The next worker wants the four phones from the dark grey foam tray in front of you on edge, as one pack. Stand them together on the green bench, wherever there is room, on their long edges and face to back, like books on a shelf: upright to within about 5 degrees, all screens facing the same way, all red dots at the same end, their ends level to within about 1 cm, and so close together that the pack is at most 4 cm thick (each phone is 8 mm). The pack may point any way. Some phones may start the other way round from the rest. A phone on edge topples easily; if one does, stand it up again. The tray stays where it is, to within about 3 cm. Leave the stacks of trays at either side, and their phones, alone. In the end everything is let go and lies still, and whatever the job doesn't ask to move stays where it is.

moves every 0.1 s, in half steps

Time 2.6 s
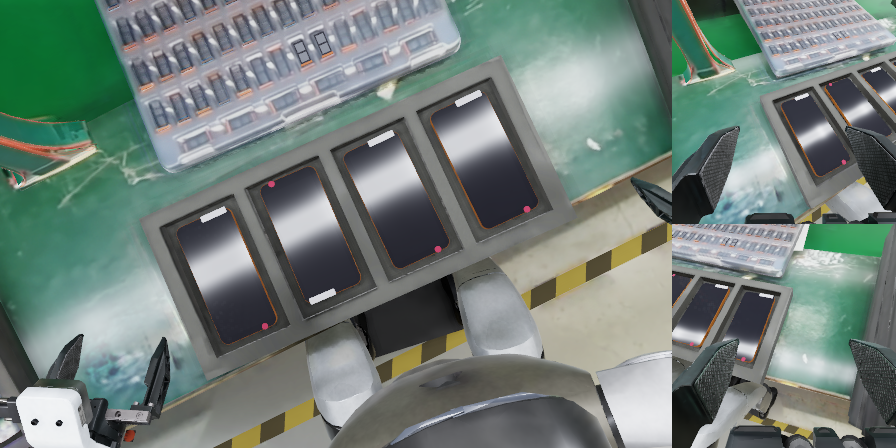C586 R566640274447559561578505563083e589633211 L437642228501560580600496502082e461638168

R489506502502494500500 L506506510500506500500
R479512503502488500500 L513512517502512502500
R474514506504482499500 L515518524501516504500
R472516506504482499500 L515518524501518504500e501496494
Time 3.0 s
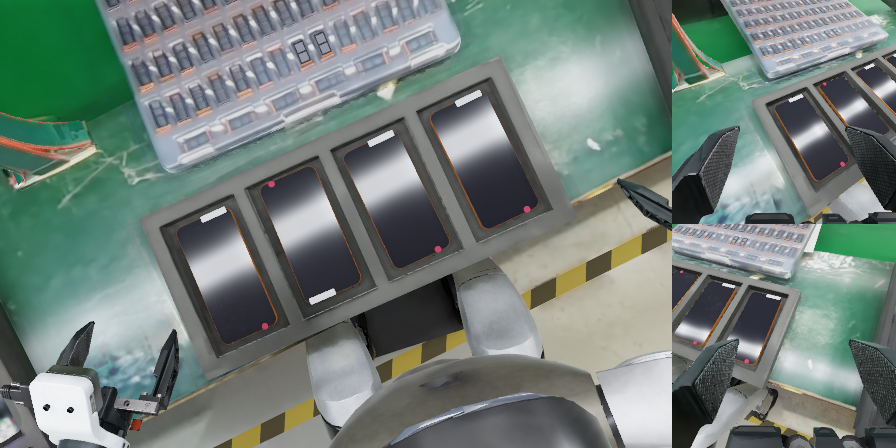C586 R563642274442558558573504568083e589633212 L439644231506559580600497495082e461639169

R472516506504482499500 L513518523501518504500e499492494
R470516506504480499500 L521516525503520503500
R470516506504478499500 L521516527503520503500
R470516506505478497500 L521516525503522505500
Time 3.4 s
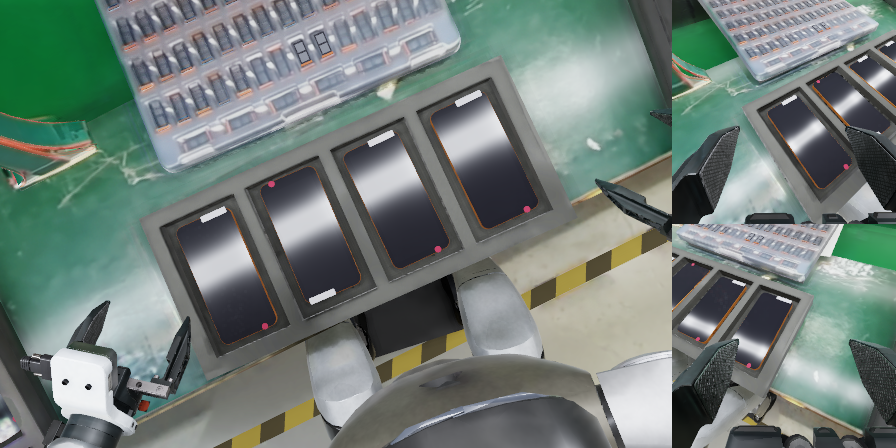C586 R558645275436557552565503576083e589634213 L442647235514559580599498484082e461638169

R470516504505476497500 L517518524501522506500
R477512503505482497500 L511512517501516506500
R477512503505482497500 L511512517501516506500
R474512505507478497500 L514512520503518507500
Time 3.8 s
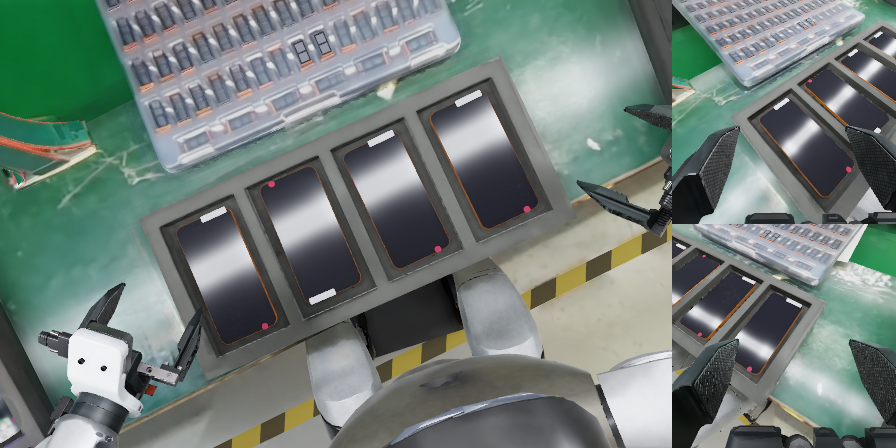C586 R554647276432556547557501582083e589635215 L444649237520559578597500475082e460639170

R470514504507474497500 L517514524502522509500e485492505
R473514502507476497500 L516514520500522508500e485490505
R471514502507476495500 L516514520501524506500
R471514502507474495500 L520514521503524505500
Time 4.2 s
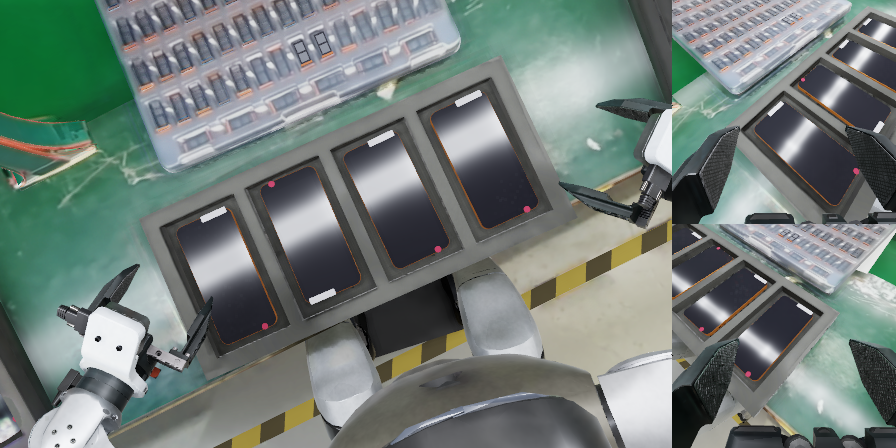C586 R549650276426556538544497590083e588636218 L447653242529559575592504461082e458638171

R469514503507472495500 L519514523502526509500
R477510501505478497500 L513510515502520509500
R477510501507476495500 L513510515502522511500
R473512500509472496500e507490524 L515512516502524511500
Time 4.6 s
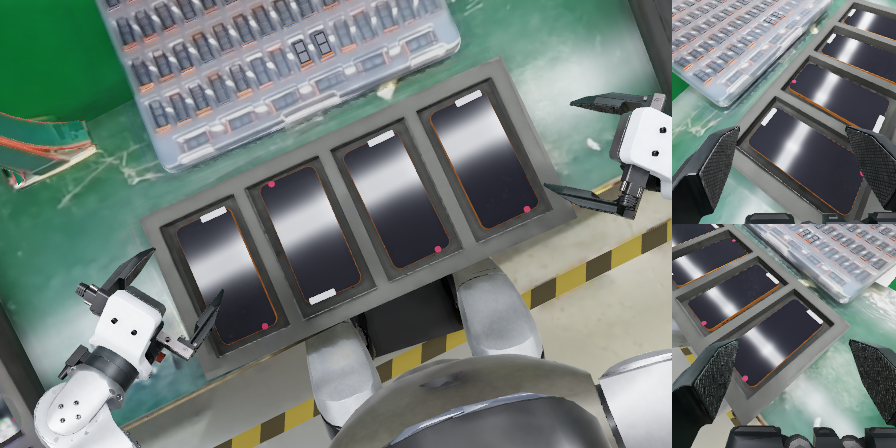C586 R545653277423556529530493595083e588636222 L449655244536560572586508450082e455638174

R471512502510470494500e506488528 L516512518501528513500
R469514499510468494500 L518512518501530513500e476486517
R467512501511466496500 L520512519501532515500e473482519
R474510498509470496500 L517510516502528511500
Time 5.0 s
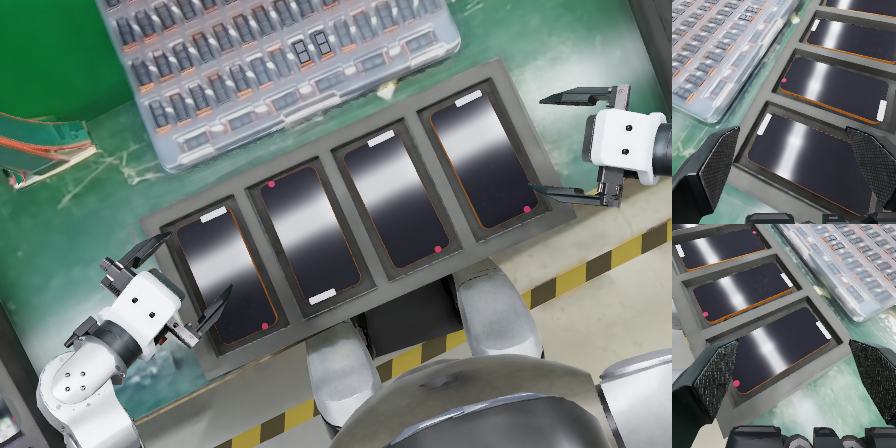C586 R540655277420558517512487598083e589635227 L452658247543564564575514435082e451636177

R476512499510468494500 L521508517504530509500
R472512498512464492500 L519510517503532513500
R480508500512472492500e503484531 L514508511501526513500
R479510495510470492500e503480531 L514510511501528515500e479484522
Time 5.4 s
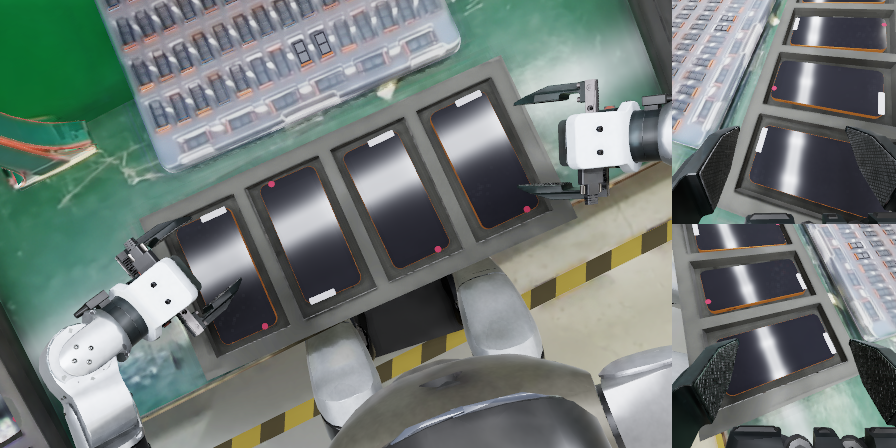C586 R536658276421562506493481598083e588634233 L456660250550566556562518424082e448635182

R475510494512464492500 L518510512502534517500e476480525
R468510497516458493500 L521510515504540519500
R472512496517456489500 L524510513502540519500
R477512495517456487500e488484546 L520512511501540521500
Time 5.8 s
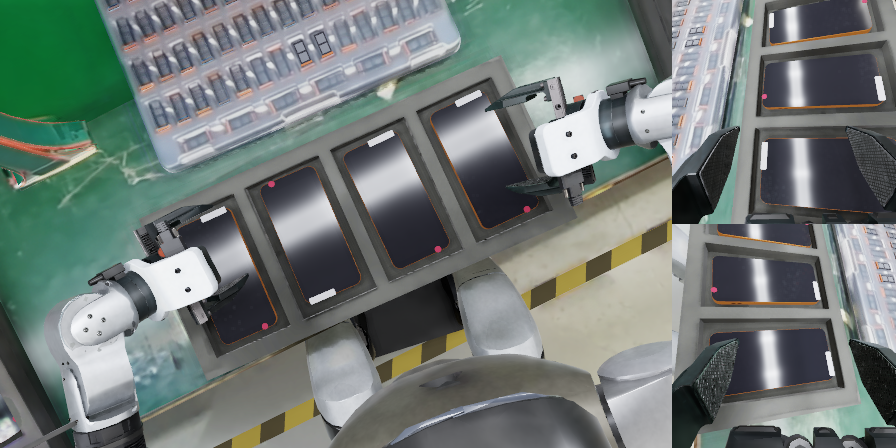C586 R531660276425565493469474592083e586633240 L459662252555571545541524412082e445633187

R477512495517456487500e490478545 L518512510501540521500
R479514493517458487500 L517512508501540521500e482480537
R475512492517458489500 L517510508501538523500e482474535
R479510493517458487500 L517510506501538523500
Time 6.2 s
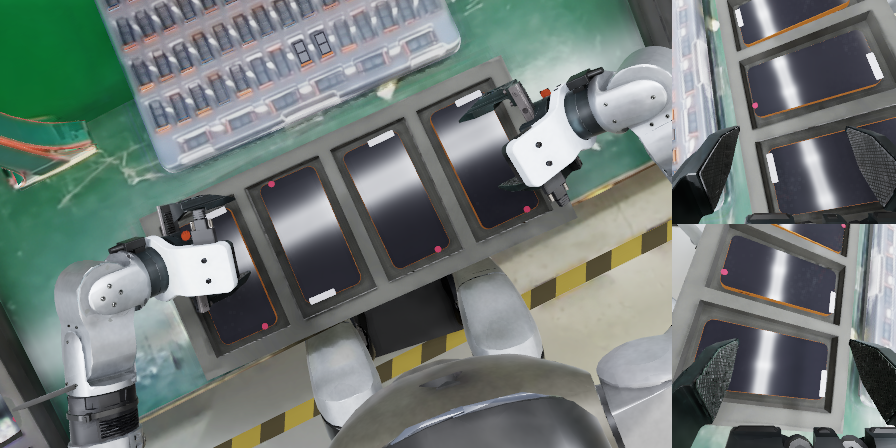C586 R528663275434572481445470578083e583631247 L463665253554578532515528405082e442631194

R481510494519458488500e481482539 L521508507503538521500
R483508494520458486500e483476537 L517508506503540523500
R483510492520458486500 L517508506503540523500e492484537
R479510491519458488500 L515508507503538523500e492478537
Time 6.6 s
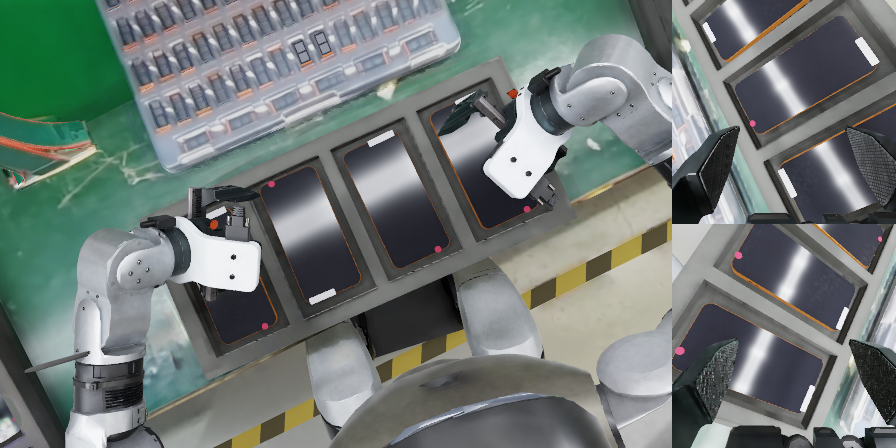C586 R525665273446580474425468558083e579628254 L466667254550584520489529405082e441630200

R481508492519458488500 L514510503501538523500
R483506494521460488500e479480530 L518510504503538523500
R484506497523460487500e479474530 L515506505503538523500
R485508493521460486500 L515504505505538526500e498482536
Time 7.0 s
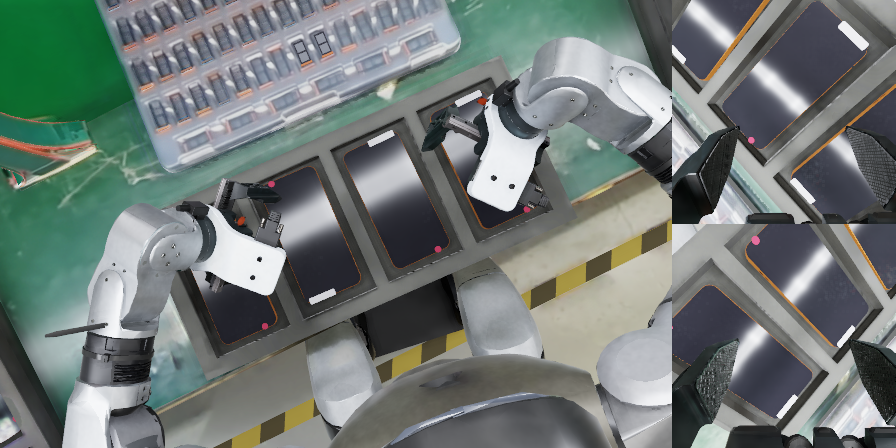C586 R523668272460588473411470534083e575626259 L469669254542590509464526411082e441629206

R482508490521458488500 L515504507505538524500e498478536
R481506492521458488500 L516506503505538526500
R482502496523460489500e474478525 L518508504503536523500
R488498499518472492500e485472521 L511502505504526517500
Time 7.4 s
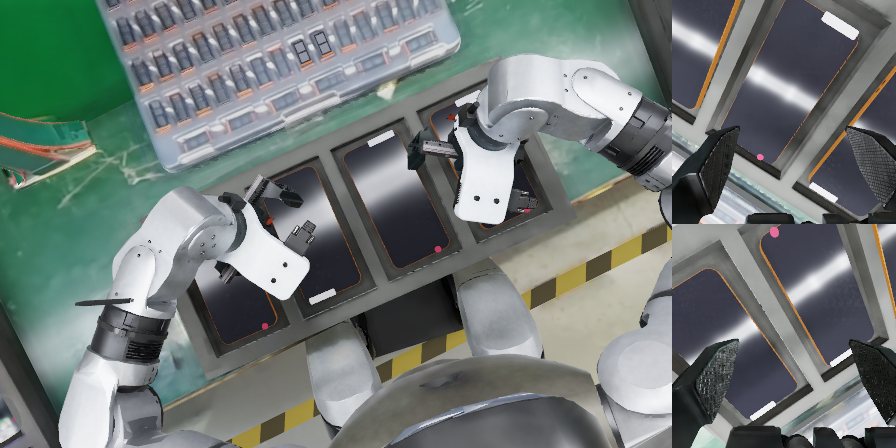C586 R521670271473593476404475510083e570626262 L472671254530595502442520421082e441627212

R489500495516474493500 L508498508505524515500e499480524
R488504491514474493500 L510498508507524516500e498474526
R484498497515474495500 L510498508507524516500
R486496499516476493500e482476516 L511504505503522515500
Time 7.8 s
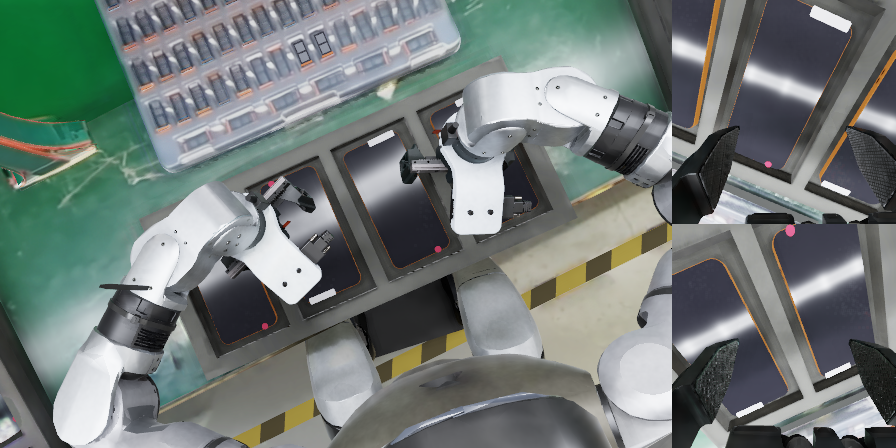C586 R520671270481596479402480494083e568624264 L474672253522598499430515430082e442624216

R486496499515476495500e482472518 L510500508505520513500
R486498497515476495500 L510496510507520514500e505480526
R489502495512480494500 L506494510508518512500e501474523
R486498497511482496500 L508496510506516512500
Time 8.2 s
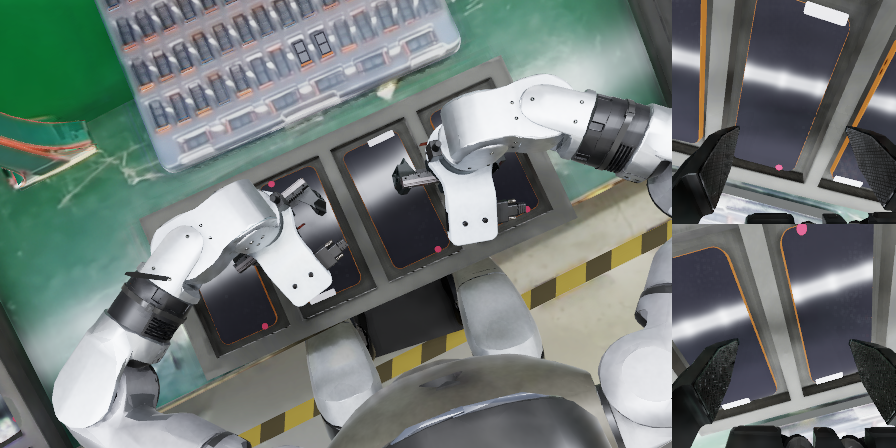C586 R519672269488598484403485481083e565621266 L475673254514599499422510439082e442622220

R487496501513484497500 L509500506504516511500
R487494501513482499500e485476513 L508496510506516512500
R485494501513482499500e482472515 L508494512506516512500e505478524
R488496499511482496500 L508494512506516510500e505474524
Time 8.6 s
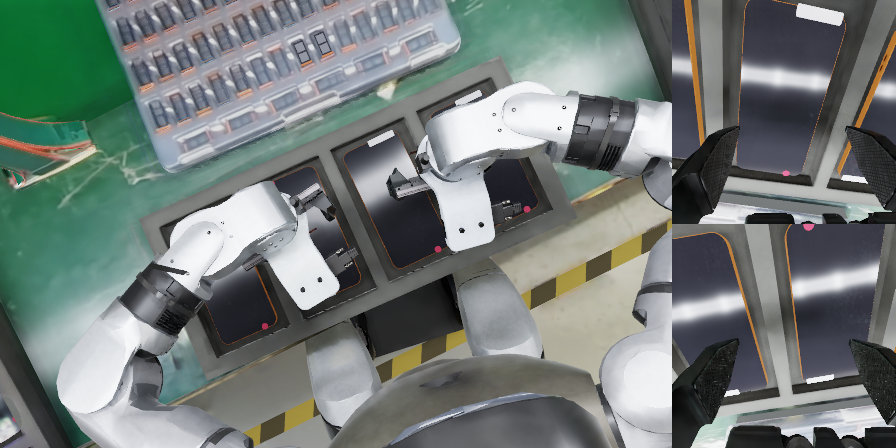C586 R518673269492599489405490471083e562619268 L476674254508600498416505446082e443622222

R489500495509484496500 L508496510506514510500
R486496499511484496500 L509500506504514509500
R485494501513484497500 L510496510506516510500
R485494501513484497500e479480510 L507494514506516512500
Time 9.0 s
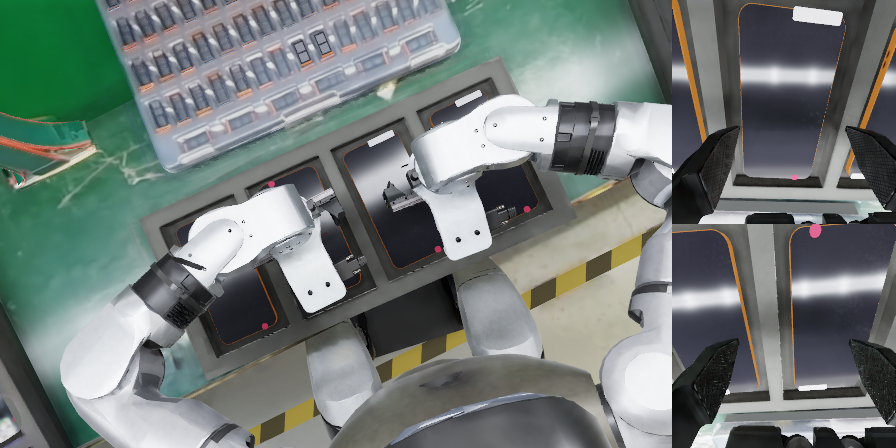C586 R517674268497600493407495462083e560619269 L478675253503600497411501454082e445620225

R485496501513482499500e479478510 L507494514508514512500e509476525
R489496502510488500500 L505492513506510508500e505472522
R492496500504494501500 L502494511505506503500
R491492502 L501496504
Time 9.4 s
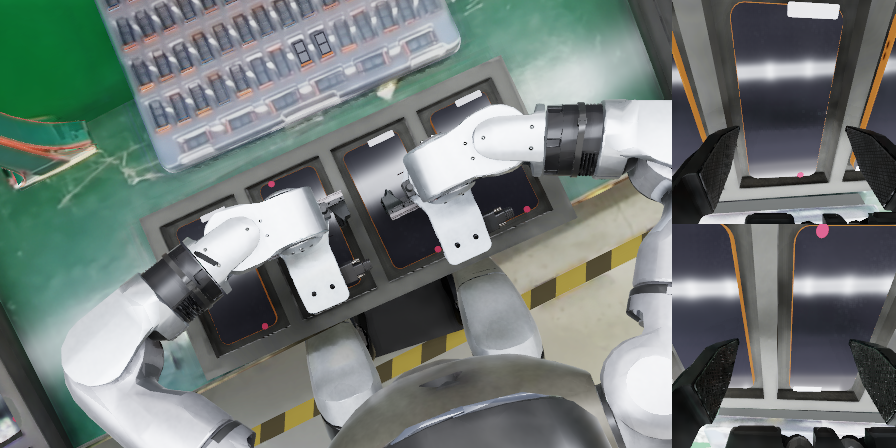C586 R517675267499600497410498457083e558617269 L478676253498600499409497459082e446618228

R491490504 L502492511
R491490504 L502490511
R489490504 L504490511
R491492502 L502492509
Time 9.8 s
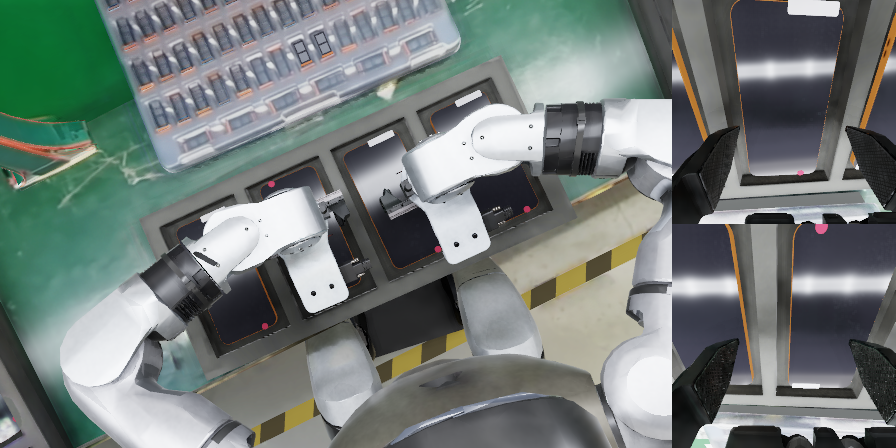C586 R516674268499600498410498457083e558617270 L478675254498600500409498459082e445618228

R494494501 L503494507
R498496502 L503496505
L501496504
hold
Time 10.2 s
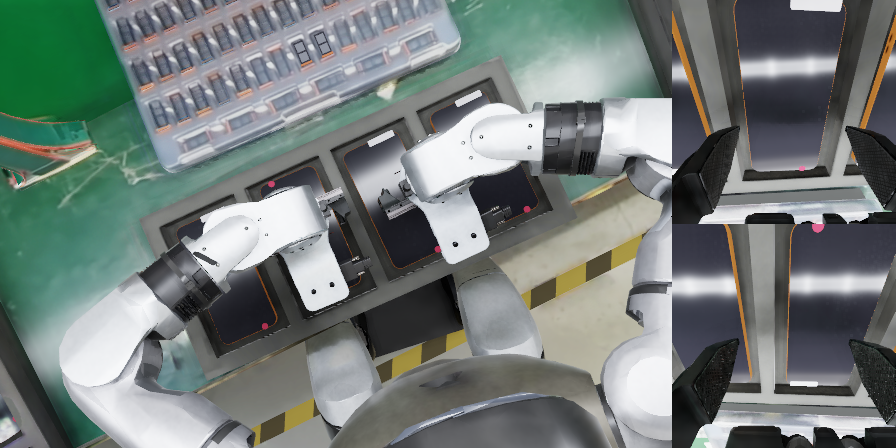C586 R516674268498600498410497457083e557616270 L478675255498600501409498459082e445617228

hold
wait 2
L503500495505502495500
L508498492511504488500
L508508494508504490500
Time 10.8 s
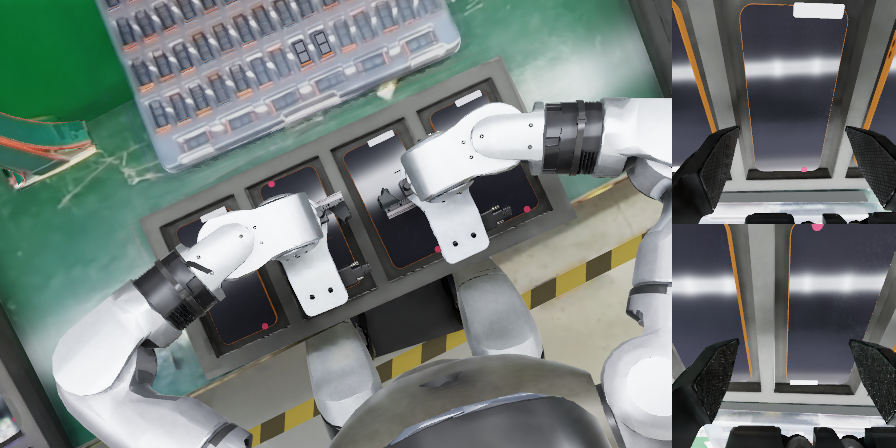C586 R515673268498600498410497457083e557616270 L479674254503600503409504460082e444617226

L502518498505504497500
L500526502
Re495484503 L496530499
Re495482505 L497530497
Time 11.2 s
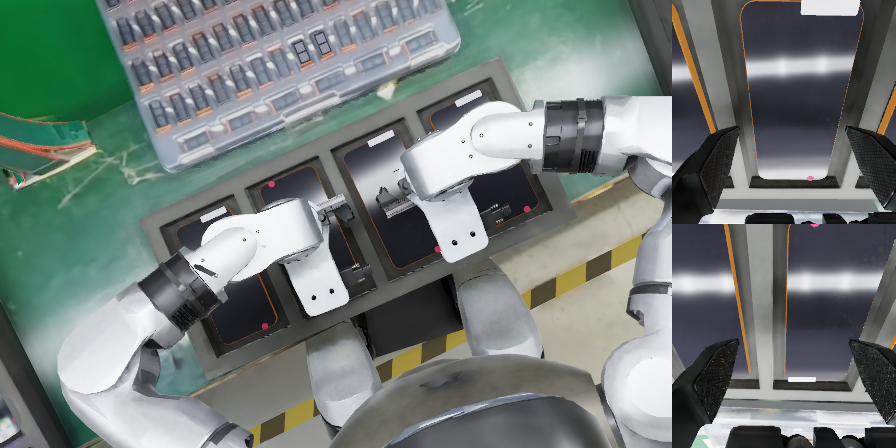C586 R515673269497600499410497456083e557615270 L480678254504600505408506461082e445619226

R503504497 L496528499
R503506495 L494522499
L494518499
L497512497
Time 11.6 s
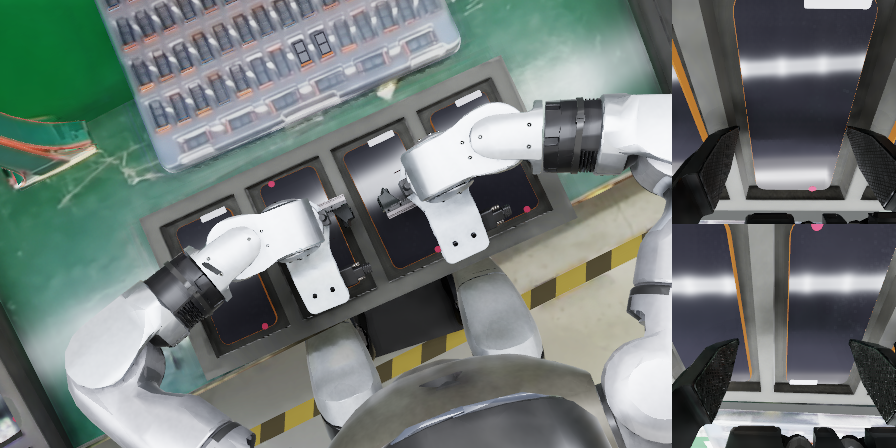C586 R515673268498600498410497457083e557614270 L480681254504600505408506461082e445620226

L497508497
L497506495500500500460
L497506495500500500460
L499506496500500500460
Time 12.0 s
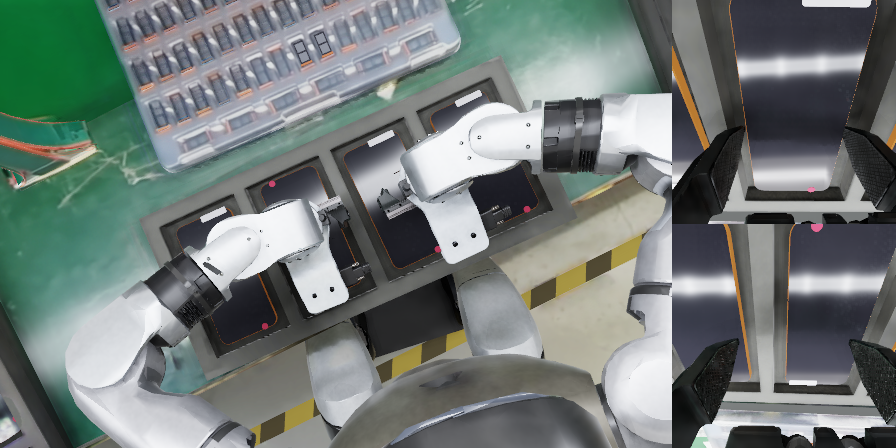C586 R515673268498600498410497456083e557614270 L480681254504600505408506461074e445620226

L499506496500500502460
L499504496500500502460
R494502499 L497492495
R487504495 L497480493
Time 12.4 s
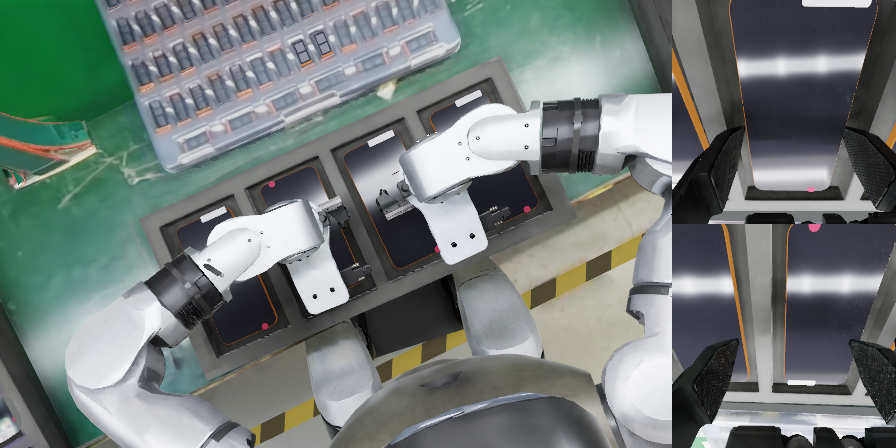C586 R515674267498600497410497456083e556614270 L479681254503600506408505461074e445620226

R482504496 L499470496
R482504498 L502462500
R486502499 L503466503
R484504497 L490476500500502498490
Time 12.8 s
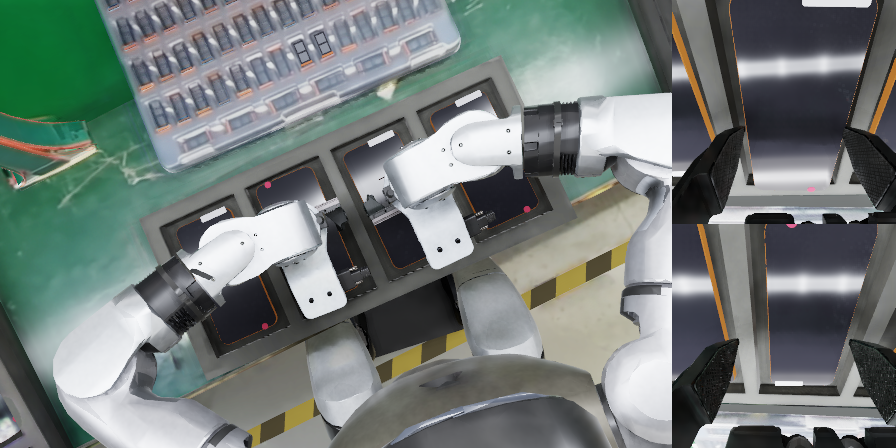C586 R511674266497600497410496456083e553615271 L479676253503600505408505461074e444618225

R480504496 L480482500
R477506495e475496503 L472484498500504500490
R484504498502504500500e481492502 L482486500
R494510501 L479488501500504498490
